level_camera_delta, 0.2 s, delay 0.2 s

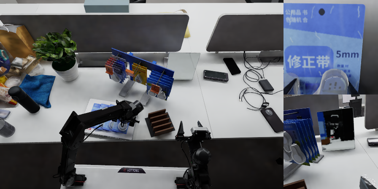R 249 798 343, -5 -1 100, 99 12 5, 88. L -100 937 421, -21 93 30, 95 27 -17, 57. Camera 987, 1 84 54, 100 -1 0

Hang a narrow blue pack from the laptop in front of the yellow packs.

R500500500500500500501 L505465507517509487459
